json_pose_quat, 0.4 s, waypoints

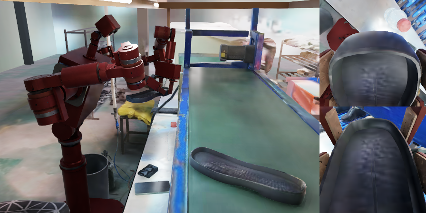R 357 62 387, 58 57 -58, 71 -70 1, 74. L 389 95 380, -12 -13 -98, 73 -68 0, 70. Camera 497 -1214 768, -10 93 -34, 99 10 0
{"right": {"position": [0.357, 0.062, 0.387], "rotation": [0.172, -0.820, -0.344, -0.423], "gripper": 0.074}, "left": {"position": [0.389, 0.095, 0.380], "rotation": [0.036, 0.914, 0.396, -0.079], "gripper": 0.070}}

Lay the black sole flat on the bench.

{"left": {"gripper": 0.029}}
